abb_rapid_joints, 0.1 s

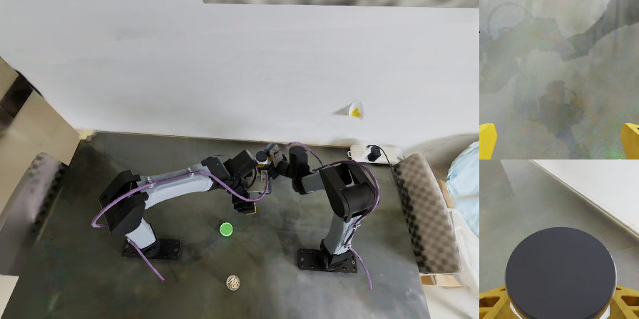R joints 21 109 38 41 -33 -14, 362 -73 53, 47 77 -43, 83 -55 -7, 50. L joints -55 96 68 -37 16 26, 187 -36 119, 1 -50 -87, -100 -8 4, 86. Camera -112 -8 930, 48 3 -88, 7 -100 0
T_ROB_R: MoveAbsJ [21.1,109.5,37.6,41.0,-33.1,-13.5], vmax, fine, tool0;
T_ROB_R: g_MoveTo 50.3;
T_ROB_L: MoveAbsJ [-55.0,95.6,67.9,-36.7,16.2,26.0], vmax, fine, tool0;
T_ROB_L: g_MoveTo 86.2;

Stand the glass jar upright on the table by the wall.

T_ROB_R: MoveAbsJ [26.7,114.5,43.2,50.2,-13.0,-4.4], vmax, fine, tool0;
T_ROB_R: g_MoveTo 39.9;
T_ROB_L: MoveAbsJ [-59.1,91.6,65.9,-46.0,9.7,20.9], vmax, fine, tool0;
T_ROB_L: g_MoveTo 86.0;
